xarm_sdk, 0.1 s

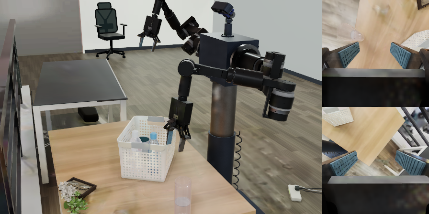R 299 -488 518, 28 0 -96, 63 -76 18, 84. L 460 405 278, 17 3 -99, 29 -96 2, 72. Camera 982 1682 959, -32 -88 -34, -94 34 0
right.set_servo_cartesian([299.4, -488.1, 517.5, 169.2, -12.3, 42.1])
right.set_gripper_position(850)
left.set_servo_cartesian([460.3, 405.1, 277.6, 178.9, -9.6, 17.0])
left.set_gripper_position(722)

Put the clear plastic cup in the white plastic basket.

right.set_servo_cartesian([299.5, -488.2, 517.6, 169.1, -12.4, 42.1])
left.set_servo_cartesian([459.5, 469.9, 273.2, 179.5, -7.0, 18.4])
left.set_gripper_position(803)
